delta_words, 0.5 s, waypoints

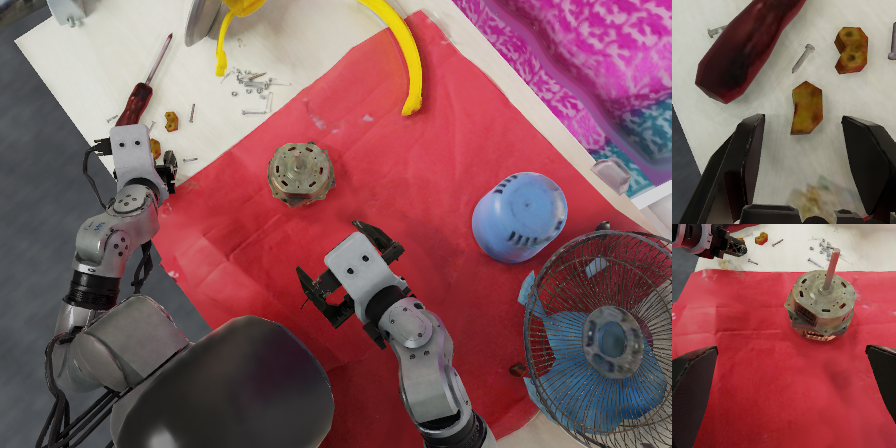R -5 779 142, -54 53 65, 77 1 64, 81. L -270 938 312, -8 69 72, 99 0 11, 45. Camera 949, 0 98 22, 100 0 0

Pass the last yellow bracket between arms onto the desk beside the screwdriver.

R right 1 tipaway 0 open 1 L right 1 up 49 near 13 tipaway 0 open 1
